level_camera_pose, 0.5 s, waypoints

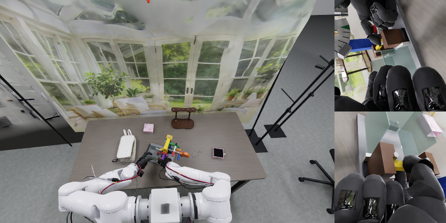R -52 1203 528, -52 3 85, -4 -100 1, 7, tips -9 -142 202, -1 -148 191, -10 -118 108, 4 -116 106, 15 -113 97. L -128 1127 466, 98 3 22, -18 70 69, 73, tips -47 115 200, -28 198 196, -8 128 111, 4 125 96, 20 119 86. Camera 1268, -1 76 65, 100 1 0
R487801382448503585496400501007t500500500i500500500m500500500r500500500l500500500 L468782367598503522482570569073t500500500i500500500m500500500r500500500l500500500

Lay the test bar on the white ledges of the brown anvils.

R487801382448503585496400501019t496504502i498495504 L468782367598503522482570569075t501501500
